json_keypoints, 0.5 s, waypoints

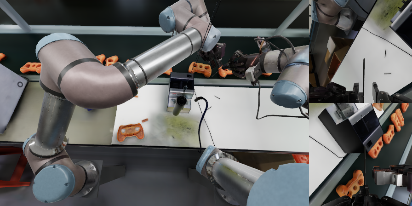R 504 -308 229, 48 47 -74, 53 52 67, 2. L 505 -263 239, -53 -53 -67, 47 48 -74, 26. Camera 78 -3 757, 40 3 -92, 4 -100 -2
{"right": {"points": [446.7, -364.2, 318.5, 498.2, -313.4, 222.1, 509.7, -301.9, 236.8]}, "left": {"points": [568.3, -199.8, 318.6, 515.8, -252.1, 221.4, 494.3, -274.0, 255.7]}}

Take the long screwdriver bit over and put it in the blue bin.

{"right": {"points": [446.6, -364.4, 318.4, 498.6, -313.0, 222.7, 509.1, -302.6, 236.1]}, "left": {"points": [554.8, -216.5, 304.6, 502.4, -268.5, 207.2, 480.6, -290.7, 241.8]}}
